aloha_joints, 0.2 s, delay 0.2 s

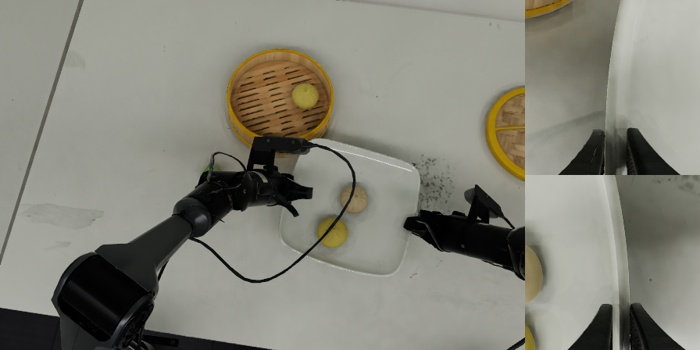R joints 2 89 -39 65 40 -33, 296 -154 93, 30 61 -74, -13 -74 -66, 9. L joints -29 96 -55 -32 24 2, 335 76 91, 36 -43 -83, -13 -90 41, 10. Camera 5 78 1024, 35 5 -94, 14 -99 0
[-0.500, 1.668, -0.953, -0.562, 0.417, 0.039, 0.10, 0.032, 1.546, -0.688, 1.137, 0.704, -0.573, 0.09]

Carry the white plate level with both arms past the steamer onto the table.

[-0.436, 1.626, -0.890, -0.644, 0.422, 0.179, 0.00, 0.134, 1.541, -0.683, 1.173, 0.633, -0.524, 0.00]
